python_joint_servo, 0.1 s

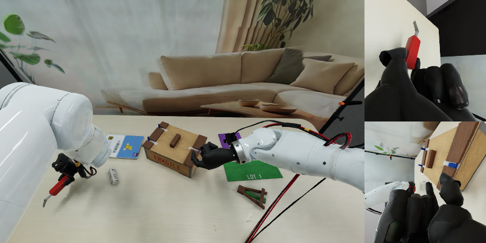R joints -18 -43 -16 -78 -117 17 -53, 472 -69 153, 60 41 -69, 40 -90 -19, 29, tips -8 -133 192, -6 -169 190, -20 -127 109, -5 -129 101, 11 -125 93. L joints -6 -91 106 -75 -70 32 -18, 384 469 77, -59 28 -76, 44 90 -1, 21, tips -21 121 189, -25 152 183, -33 122 110, -15 126 104, -3 128 97. Camera 82 -11 704, 72 1 -70, 0 -100 -1
right.servo_j([-0.314, -0.745, -0.284, -1.368, -2.043, 0.301, -0.925])
right.gripper.move(0.029)
right.move_thumb(-0.008, -0.133, 0.192)
right.move_index(-0.006, -0.169, 0.190)
right.move_middle(-0.020, -0.127, 0.109)
right.move_ring(-0.005, -0.129, 0.101)
right.move_little(0.011, -0.125, 0.093)
left.servo_j([-0.098, -1.596, 1.856, -1.302, -1.221, 0.563, -0.310])
left.gripper.move(0.021)
left.move_thumb(-0.021, 0.121, 0.189)
left.move_index(-0.025, 0.152, 0.183)
left.move_middle(-0.033, 0.122, 0.110)
left.move_ring(-0.015, 0.126, 0.104)
left.move_little(-0.003, 0.128, 0.097)

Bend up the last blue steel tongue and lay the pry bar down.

right.gripper.move(0.032)
right.move_thumb(-0.007, -0.133, 0.192)
right.move_index(-0.005, -0.168, 0.190)
left.servo_j([-0.028, -1.585, 1.886, -1.230, -1.193, 0.556, -0.332])
left.gripper.move(0.004)
left.move_thumb(-0.022, 0.121, 0.189)
left.move_index(-0.025, 0.153, 0.183)
